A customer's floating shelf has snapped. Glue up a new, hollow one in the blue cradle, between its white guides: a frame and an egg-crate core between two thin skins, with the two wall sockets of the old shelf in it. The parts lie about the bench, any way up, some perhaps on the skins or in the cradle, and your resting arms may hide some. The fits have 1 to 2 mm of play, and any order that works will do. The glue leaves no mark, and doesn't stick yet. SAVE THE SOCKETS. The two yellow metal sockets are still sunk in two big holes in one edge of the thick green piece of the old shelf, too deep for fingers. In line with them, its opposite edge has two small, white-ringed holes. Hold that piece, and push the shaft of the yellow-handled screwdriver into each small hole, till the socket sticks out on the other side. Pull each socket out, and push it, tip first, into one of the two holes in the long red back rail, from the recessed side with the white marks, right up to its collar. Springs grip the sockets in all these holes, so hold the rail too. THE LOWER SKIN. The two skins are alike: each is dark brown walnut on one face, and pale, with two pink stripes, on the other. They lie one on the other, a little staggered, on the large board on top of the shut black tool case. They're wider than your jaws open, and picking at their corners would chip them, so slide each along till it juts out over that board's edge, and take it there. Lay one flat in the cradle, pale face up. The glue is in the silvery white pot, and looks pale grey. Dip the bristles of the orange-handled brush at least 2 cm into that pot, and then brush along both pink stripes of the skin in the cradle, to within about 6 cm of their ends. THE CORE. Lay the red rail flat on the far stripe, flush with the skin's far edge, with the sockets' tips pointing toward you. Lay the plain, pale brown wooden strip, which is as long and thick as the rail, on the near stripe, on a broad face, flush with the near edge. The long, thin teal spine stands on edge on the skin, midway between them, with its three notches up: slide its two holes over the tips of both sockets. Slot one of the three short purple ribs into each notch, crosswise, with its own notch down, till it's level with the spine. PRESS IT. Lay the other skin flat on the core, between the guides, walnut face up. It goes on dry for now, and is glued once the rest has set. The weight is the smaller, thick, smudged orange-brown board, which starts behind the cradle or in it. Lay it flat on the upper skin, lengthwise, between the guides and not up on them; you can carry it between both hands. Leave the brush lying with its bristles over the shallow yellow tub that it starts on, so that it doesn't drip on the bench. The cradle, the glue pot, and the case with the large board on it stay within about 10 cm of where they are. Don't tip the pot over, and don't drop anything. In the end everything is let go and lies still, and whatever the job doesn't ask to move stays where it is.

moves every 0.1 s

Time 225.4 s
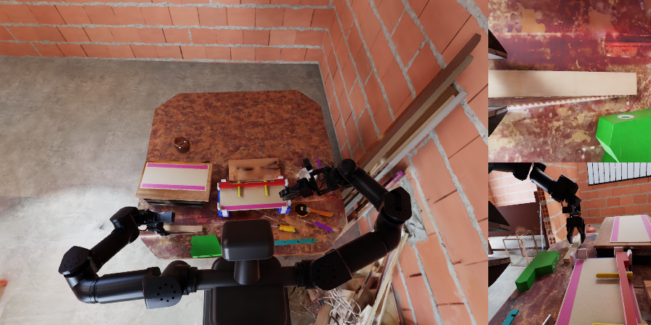C560 R539767356411541479542591497028e621718312 L402828339534594501500501400050e369729268

L500501499499500500460
L500500500499500500461
L499500500500500500472
L499501500500500500472
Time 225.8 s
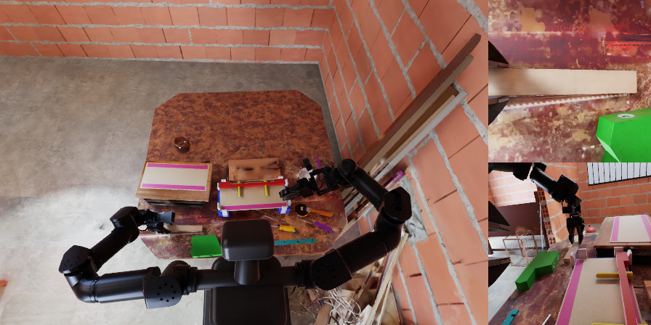C560 R539767356411541479542591497028e621718312 L402828339534594500499500400029e369729269

L500501500500500500472
L500494500
L500488499
L501485502
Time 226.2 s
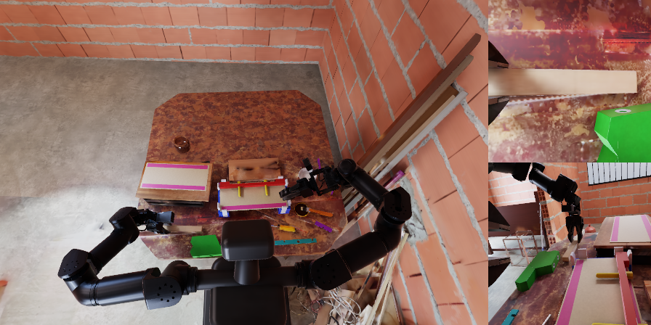C560 R539767356411541479542591497028e621718312 L402826338534594499499499400029e369730266

L501485504
L500484503
L500484502
L500484503
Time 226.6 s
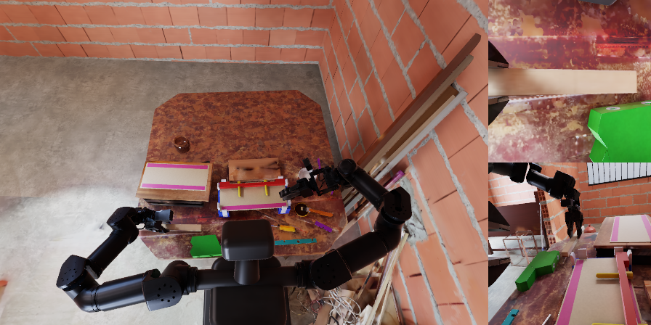C560 R539767356411541479542591497028e621718312 L403820338534594499499499400029e369732262

L500485503
L500485503
L500485502
L500484502
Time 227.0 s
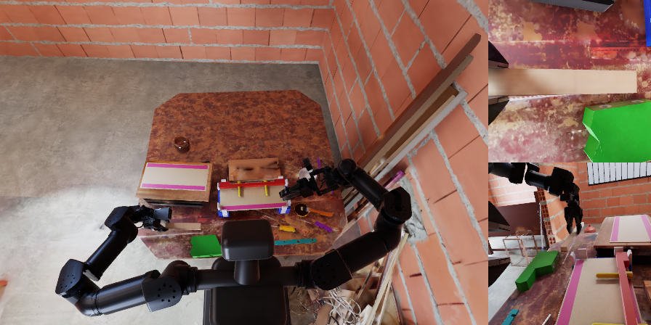C560 R539767356411541479542591497028e621718312 L403814338534594499499499400029e370733259

L500484502
L500485503
L500491502
L499497502
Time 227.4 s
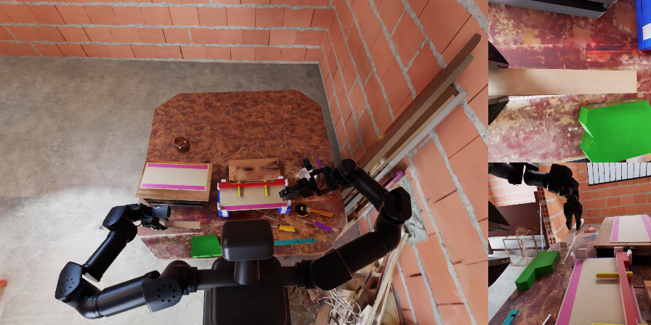C560 R539767356411541479542591497028e621718312 L403810338534594499499500400029e370734257

hold
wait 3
L502496505e499498503
L509489517503498499490e497492512
L519479531506496498490e496483523
